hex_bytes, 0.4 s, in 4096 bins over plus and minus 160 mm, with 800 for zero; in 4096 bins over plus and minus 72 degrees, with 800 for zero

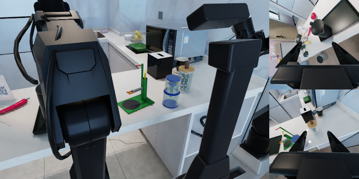R 375 236 756, -14 37 92, 98 19 8, 66. L -245 205 505, -45 58 67, 73 68 -10, 101. Camera 533, 0 49 87, 100 0 0

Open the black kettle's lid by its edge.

7912EBA6774B8237CC8258BB6FED656D6710A32000
